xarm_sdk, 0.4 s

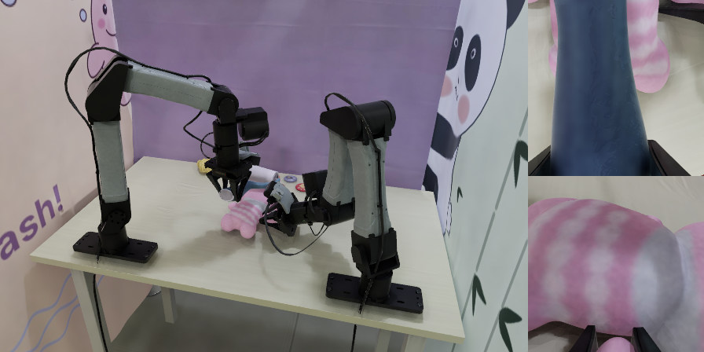R 200 -20 33, 19 89 -41, 96 -8 27, 19. L 149 57 126, -1 -5 -100, -33 -94 5, 44. Camera -698 -236 666, 85 21 -48, 24 -97 1
right.set_servo_cartesian([200.1, -19.9, 32.7, 146.7, -60.7, 115.3])
right.set_gripper_position(168)
left.set_servo_cartesian([148.6, 57.5, 125.9, 177.2, -0.2, -19.2])
left.set_gripper_position(382)

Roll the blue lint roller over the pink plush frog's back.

right.set_gripper_position(119)
left.set_servo_cartesian([151.0, 54.9, 131.1, 176.5, -1.2, -19.4])
left.set_gripper_position(322)
